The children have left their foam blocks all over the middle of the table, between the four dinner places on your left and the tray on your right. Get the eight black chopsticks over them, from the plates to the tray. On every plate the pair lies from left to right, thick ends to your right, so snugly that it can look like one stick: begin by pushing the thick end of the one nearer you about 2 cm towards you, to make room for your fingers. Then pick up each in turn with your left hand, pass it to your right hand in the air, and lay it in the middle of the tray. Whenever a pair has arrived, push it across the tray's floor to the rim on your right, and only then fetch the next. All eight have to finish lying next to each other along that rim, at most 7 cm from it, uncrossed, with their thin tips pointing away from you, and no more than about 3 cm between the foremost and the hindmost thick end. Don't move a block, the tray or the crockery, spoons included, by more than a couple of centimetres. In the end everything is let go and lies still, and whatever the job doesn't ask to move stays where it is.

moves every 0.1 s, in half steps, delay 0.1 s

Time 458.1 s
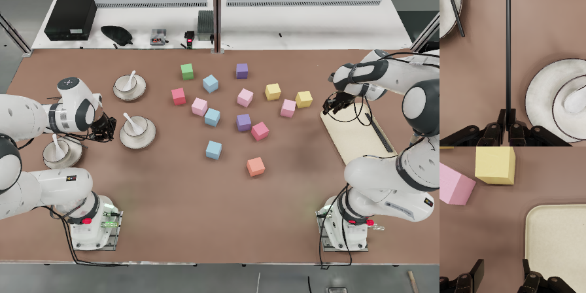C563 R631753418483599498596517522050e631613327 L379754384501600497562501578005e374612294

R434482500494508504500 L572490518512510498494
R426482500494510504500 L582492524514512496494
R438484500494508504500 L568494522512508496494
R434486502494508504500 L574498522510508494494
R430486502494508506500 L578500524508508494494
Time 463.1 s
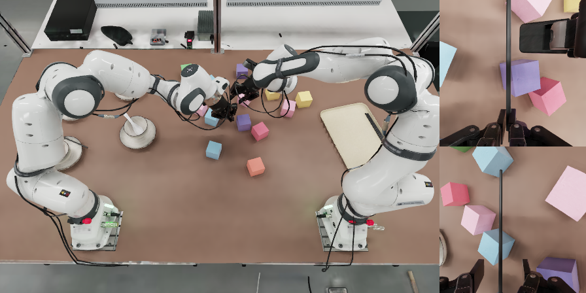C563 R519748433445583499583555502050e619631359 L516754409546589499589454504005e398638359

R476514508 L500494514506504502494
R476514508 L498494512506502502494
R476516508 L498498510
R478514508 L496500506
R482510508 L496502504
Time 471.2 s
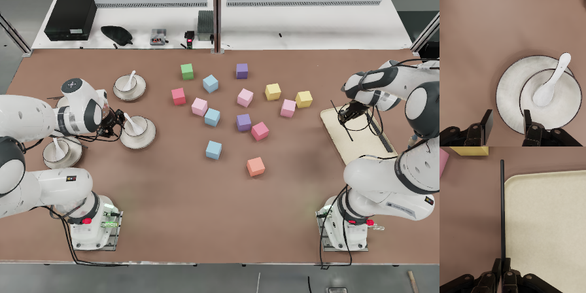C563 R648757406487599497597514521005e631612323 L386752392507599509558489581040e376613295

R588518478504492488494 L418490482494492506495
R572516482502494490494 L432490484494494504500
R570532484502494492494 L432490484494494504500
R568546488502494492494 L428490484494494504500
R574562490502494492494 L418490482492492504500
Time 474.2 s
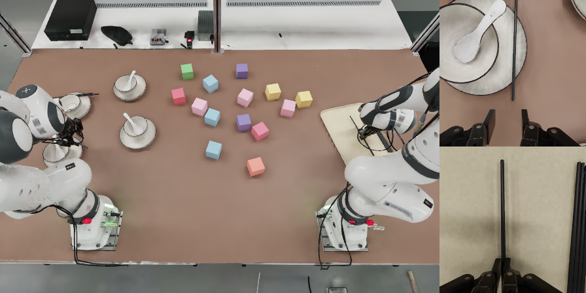C563 R681780399499600500597501525005e653621339 L340757382499600501537500593034e376612303

R498496498 L498504510
R498496498 L500502506
R500496498
R500496498
R500496498 L500496498
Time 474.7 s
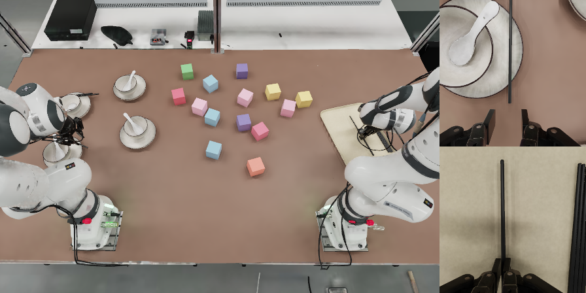C563 R680781399499600500597501525005e653621340 L340758384500600500539500592034e374611306

R500496498 L500496498
R500496498 L500496498
R500496498 L500496498
R500496498 L500496498
R500496498 L500496498
R500496498 L500496496
R500496498 L500496496
R500496498 L500496496
R500496498 L500496496
R500496498 L500496496
R500496498 L500496496
R498496496 L502498496
R498498496 L502500494
R498498496 L502500496
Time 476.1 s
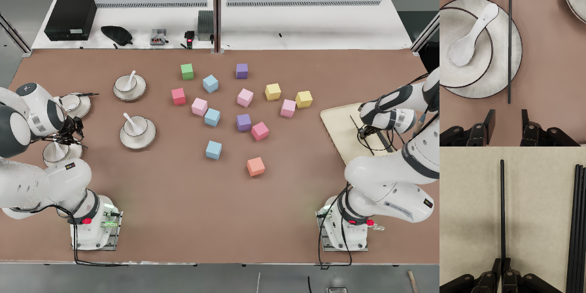C563 R681780400499600500597500525005e652621339 L340758384500600500539500592034e375611305

R498500496
R498500496
hold
hold
hold
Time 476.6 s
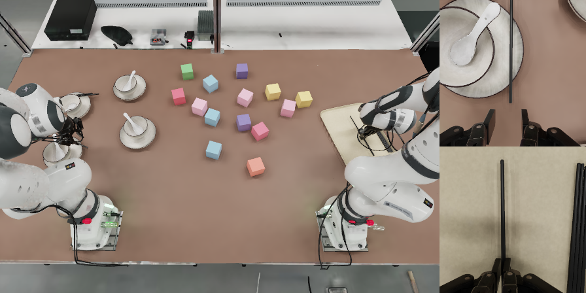C563 R680780399499600500597501525005e652620339 L340758384499600500539500592034e375611305

R500500500500500498518 L502518500
R500500500500500498518 L504534500
R500486500500500498518 L506562500
R500474500500500500508 L508584502
R500470500 L508588502
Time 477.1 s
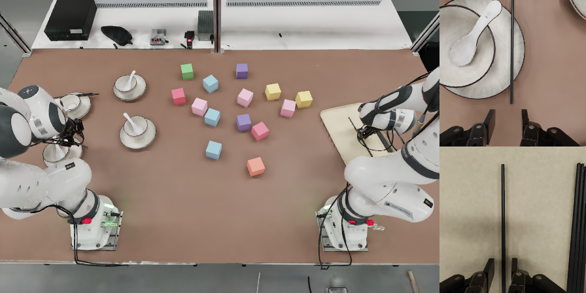C563 R681780399500600500597500525023e651620339 L340760383498600501539500592034e374611307

R498458498 L510588506496500494500
R494454498 L508580508496500494500
R492458498 L508566512498500494500
R492460498 L506554516
R494468496 L506542518
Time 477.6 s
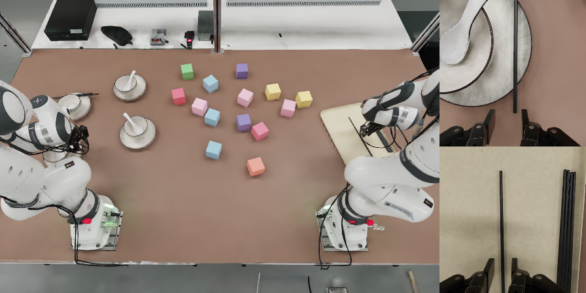C563 R681773399502600500597498524023e647617334 L340771381498600500540501592034e367612319

R494474496 L506536518
R494478498 L506532516
R494484498 L506528516
R496490500 L502526516
R496496500 L498522518
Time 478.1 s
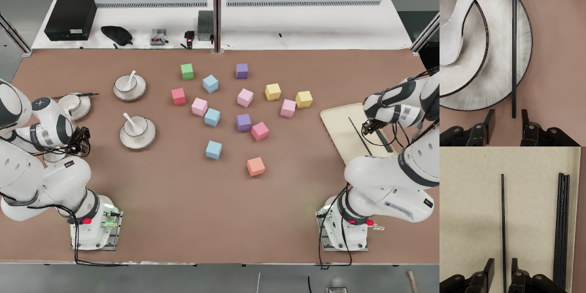C563 R681768399502600500597498524023e644615330 L340774381498600500540501592034e363613323

R496498500 L494522520500498496492
R496500500 L492520520500498496492
R496500500 L496522518500498496484
L498522516500498494492
L502522514500498494492
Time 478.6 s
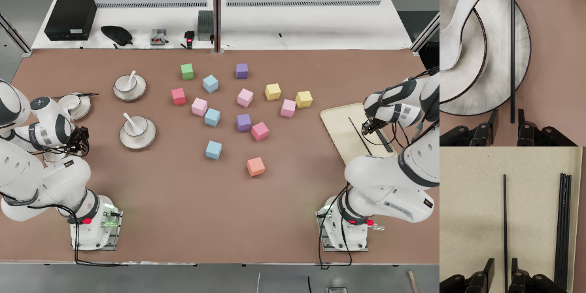C563 R680768399501600500597499524023e644615330 L339774382498600500540501592021e362613324

L502522512
L502522512
L502520512
L502520510
L504518504
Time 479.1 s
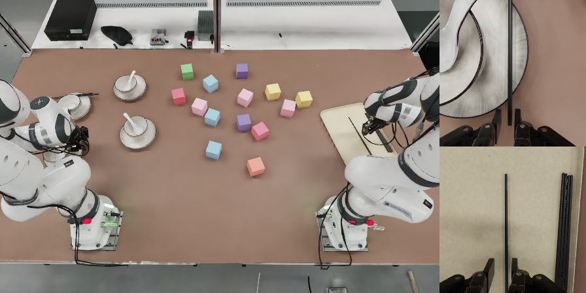C563 R680768399500600500597500525023e644615330 L339775384498600501540500592017e361613325

L504514500
L502508498
hold
L500496498
L498494498
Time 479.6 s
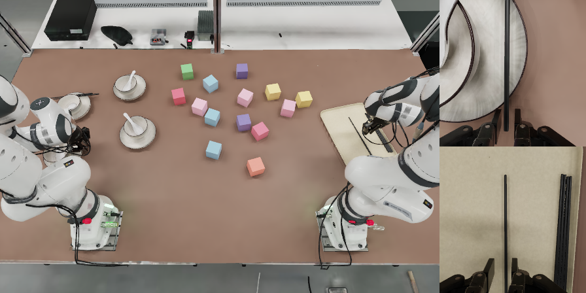C563 R681767399500600500597500525023e644615330 L339778384501600500539500592017e357614329

L500494498
L500494498
L500494498
L500494498
L500494498
L500494498
L500494498
L500494498
L500494498
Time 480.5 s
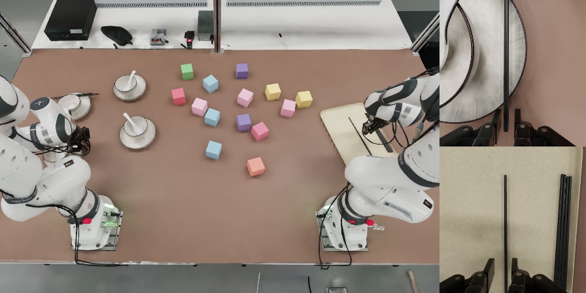C563 R681767399500600500597500525023e644615330 L339778385501600500539499592017e357614329

L502496496
L502498494
L504500494
L504500496
hold
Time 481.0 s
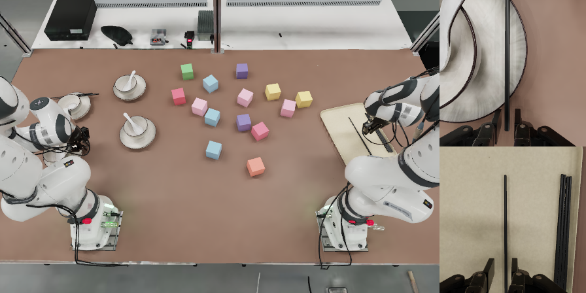C563 R681767399500600500597500525023e644615330 L339777384500600501539499592017e358614328

hold
hold
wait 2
R484492504500500500505 L500500500498500500482
R468482506500500502505 L500500500498500500482
R444464512500500504514 L500498500498500500483
